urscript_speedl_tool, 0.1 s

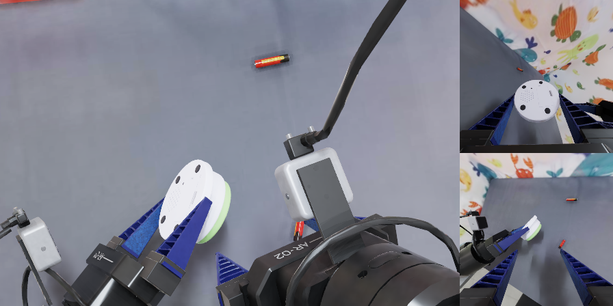R 31 566 23, -43 82 37, 88 29 39, 91. L -51 628 62, 55 14 82, 46 -88 -15, 88. Camera 754, -1 98 18, 100 1 0

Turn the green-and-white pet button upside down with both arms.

speedl(in_tool([-0.018, -0.003, 0.018, -0.26, -0.29, 0.39]), a=5) # right
rq_move(27) # right
speedl(in_tool([-0.028, -0.028, -0.005, 0.24, 0.04, 0.67]), a=5) # left
rq_move(70) # left
